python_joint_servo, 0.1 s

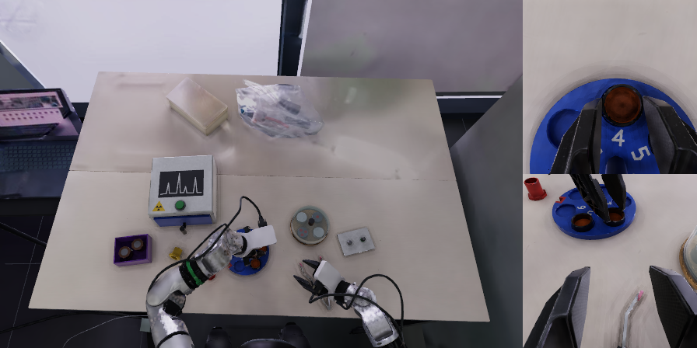R joints 3 -50 7 -31 36 27 35, 248 -91 61, 49 76 -42, 84 -54 -2, 42. L joints -60 38 -47 -5 -26 64 -42, 313 15 27, 15 -51 -84, -96 -29 0, 29. Camera 78 15 985, 43 0 -90, 2 -100 0
right.servo_j([0.061, -0.871, 0.130, -0.533, 0.629, 0.473, 0.605])
right.gripper.move(0.042)
left.servo_j([-1.045, 0.666, -0.817, -0.095, -0.456, 1.110, -0.730])
left.gripper.move(0.029)

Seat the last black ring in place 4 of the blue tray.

right.gripper.move(0.043)
left.servo_j([-1.049, 0.662, -0.823, -0.095, -0.453, 1.119, -0.729])
left.gripper.move(0.044)
